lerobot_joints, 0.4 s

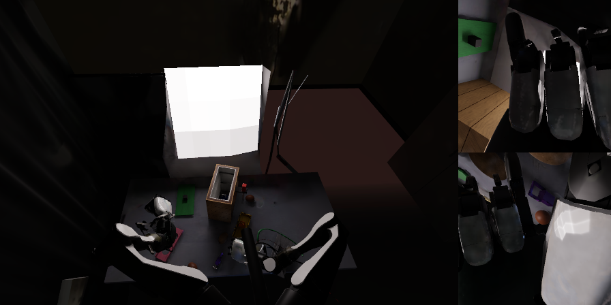R joints -56 -76 26 -130 -47 4, 232 -18 37, 26 -10 -96, -38 -92 0, 75, tips 14 120 75, 15 20 83, 19 75 9, 38 72 0, 53 70 -9. L joints 65 -21 28 -60 -62 132, 337 427 202, 22 35 -91, 97 -1 23, 64, tips 26 -118 71, 27 -29 75, 21 -77 4, 37 -74 -6, 52 -73 -17. Camera -126 69 1165, 67 -1 -74, 0 -100 1
{"right_j1.pos": -56.1, "right_j2.pos": -76.5, "right_j3.pos": 26.0, "right_j4.pos": -129.5, "right_j5.pos": -47.2, "right_j6.pos": 3.7, "right_grip.pos": 79, "right_thumb_x.pos": 14.0, "right_thumb_y.pos": 119.7, "right_thumb_z.pos": 75.3, "right_index_x.pos": 14.8, "right_index_y.pos": 19.7, "right_index_z.pos": 82.6, "right_middle_x.pos": 18.9, "right_middle_y.pos": 75.3, "right_middle_z.pos": 9.4, "right_ring_x.pos": 37.7, "right_ring_y.pos": 72.4, "right_ring_z.pos": -0.4, "right_little_x.pos": 52.9, "right_little_y.pos": 70.2, "right_little_z.pos": -8.6, "left_j1.pos": 64.5, "left_j2.pos": -21.3, "left_j3.pos": 27.7, "left_j4.pos": -59.7, "left_j5.pos": -61.8, "left_j6.pos": 132.1, "left_grip.pos": 68, "left_thumb_x.pos": 25.9, "left_thumb_y.pos": -118.3, "left_thumb_z.pos": 71.3, "left_index_x.pos": 26.7, "left_index_y.pos": -29.0, "left_index_z.pos": 75.2, "left_middle_x.pos": 21.0, "left_middle_y.pos": -76.8, "left_middle_z.pos": 3.7, "left_ring_x.pos": 37.2, "left_ring_y.pos": -74.0, "left_ring_z.pos": -6.2, "left_little_x.pos": 52.4, "left_little_y.pos": -72.9, "left_little_z.pos": -17.3}

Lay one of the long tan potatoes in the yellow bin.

{"right_j1.pos": -57.7, "right_j2.pos": -78.3, "right_j3.pos": 28.9, "right_j4.pos": -132.1, "right_j5.pos": -46.4, "right_j6.pos": 5.4, "right_grip.pos": 35, "right_thumb_x.pos": 15.0, "right_thumb_y.pos": 113.9, "right_thumb_z.pos": 75.4, "right_index_x.pos": 16.0, "right_index_y.pos": 25.5, "right_index_z.pos": 82.2, "right_middle_x.pos": 18.9, "right_middle_y.pos": 75.3, "right_middle_z.pos": 9.4, "right_ring_x.pos": 37.7, "right_ring_y.pos": 72.4, "right_ring_z.pos": -0.4, "right_little_x.pos": 52.9, "right_little_y.pos": 70.2, "right_little_z.pos": -8.6, "left_j1.pos": 64.5, "left_j2.pos": -21.3, "left_j3.pos": 27.7, "left_j4.pos": -59.7, "left_j5.pos": -61.8, "left_j6.pos": 132.1, "left_grip.pos": 65, "left_thumb_x.pos": 25.9, "left_thumb_y.pos": -118.4, "left_thumb_z.pos": 71.3, "left_index_x.pos": 26.7, "left_index_y.pos": -28.9, "left_index_z.pos": 75.2, "left_middle_x.pos": 21.0, "left_middle_y.pos": -76.8, "left_middle_z.pos": 3.7, "left_ring_x.pos": 37.2, "left_ring_y.pos": -74.0, "left_ring_z.pos": -6.2, "left_little_x.pos": 52.4, "left_little_y.pos": -72.9, "left_little_z.pos": -17.3}
